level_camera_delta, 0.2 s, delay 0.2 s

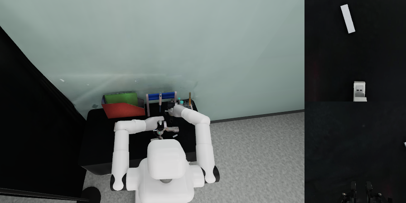R 166 1165 669, 7 100 0, -14 1 -99, 18. L 43 1203 505, -2 100 -1, 11 -1 -99, 20. Camera 1247, -2 79 62, 100 2 0

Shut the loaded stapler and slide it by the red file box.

R500500500500500500501 L451480521501527500480
